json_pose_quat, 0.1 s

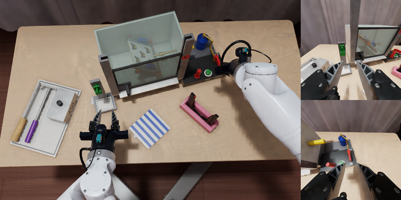R 578 -288 143, 60 1 -80, 0 -100 -1, 26. L 417 132 166, 93 -1 -37, -1 -100 1, 35. Camera 174 7 990, 32 -2 -95, -5 -100 0
{"right": {"position": [0.578, -0.288, 0.143], "rotation": [0.005, -0.948, 0.004, -0.319], "gripper": 0.026}, "left": {"position": [0.417, 0.132, 0.166], "rotation": [0.005, 0.829, -0.003, 0.559], "gripper": 0.035}}

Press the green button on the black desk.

{"right": {"position": [0.569, -0.332, 0.173], "rotation": [-0.004, -0.936, 0.002, -0.352], "gripper": 0.045}, "left": {"rotation": [0.005, 0.829, -0.003, 0.560], "gripper": 0.036}}
